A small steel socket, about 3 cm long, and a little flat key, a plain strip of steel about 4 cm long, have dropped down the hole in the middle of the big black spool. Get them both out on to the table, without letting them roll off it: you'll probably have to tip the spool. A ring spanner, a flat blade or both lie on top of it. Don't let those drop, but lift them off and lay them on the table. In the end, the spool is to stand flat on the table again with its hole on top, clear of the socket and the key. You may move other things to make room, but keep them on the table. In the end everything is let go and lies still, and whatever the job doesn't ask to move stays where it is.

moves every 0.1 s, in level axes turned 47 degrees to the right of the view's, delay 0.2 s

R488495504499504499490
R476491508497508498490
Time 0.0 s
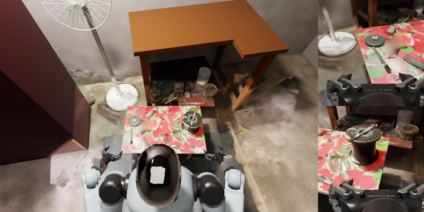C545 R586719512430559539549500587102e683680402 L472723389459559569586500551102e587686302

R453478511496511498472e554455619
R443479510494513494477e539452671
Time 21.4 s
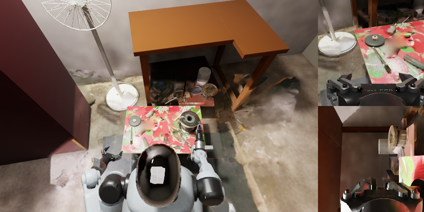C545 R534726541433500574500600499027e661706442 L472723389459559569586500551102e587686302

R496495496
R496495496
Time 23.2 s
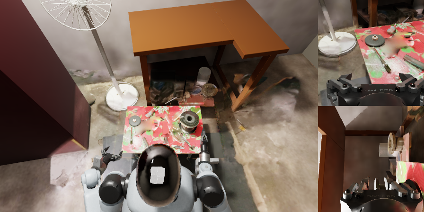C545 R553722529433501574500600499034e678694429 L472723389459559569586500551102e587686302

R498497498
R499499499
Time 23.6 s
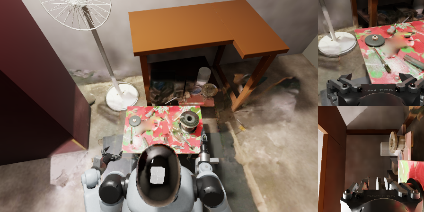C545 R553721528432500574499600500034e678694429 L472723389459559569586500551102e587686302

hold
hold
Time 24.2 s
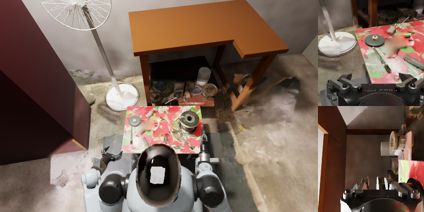C545 R553721528432499574499600500034e678694429 L472723389459559569586500551102e587686302

hold
hold
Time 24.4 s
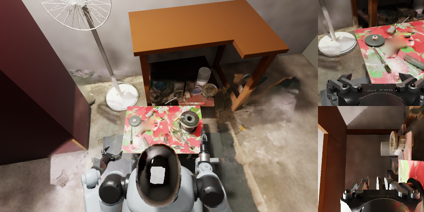C545 R553721528432499574499600500034e678694429 L472723389459559569586500551102e587686302

hold
hold
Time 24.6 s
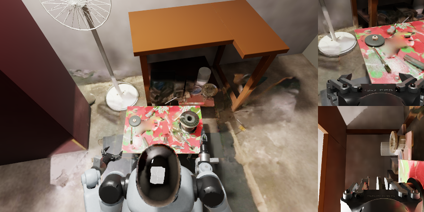C545 R553721528432499574499600500034e678694429 L472723389459559569586500551102e587686302

done
